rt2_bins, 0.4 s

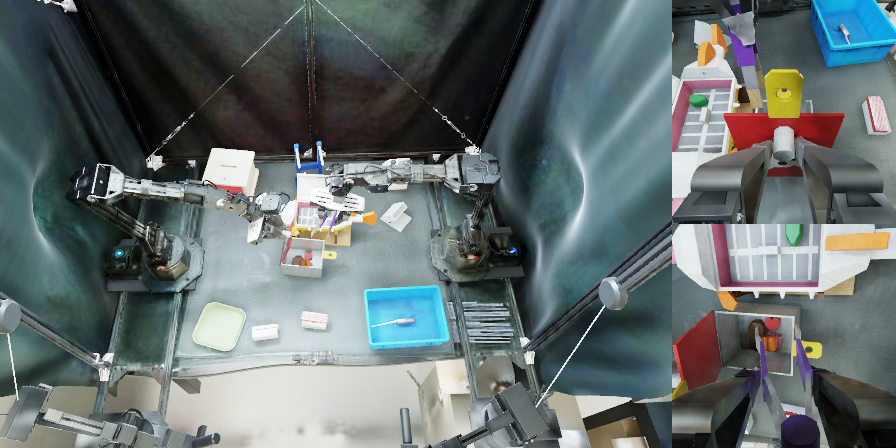R 26 -38 207, 3 22 -97, -12 -97 -22, 34. L 3 94 183, -9 -72 -69, -99 13 0, 18. Camera -690 -14 1340, 53 -3 -85, -4 -100 1

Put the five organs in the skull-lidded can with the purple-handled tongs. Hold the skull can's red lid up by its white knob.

0 161 126 133 113 130 128 125 128 128 128 128 128 128 198
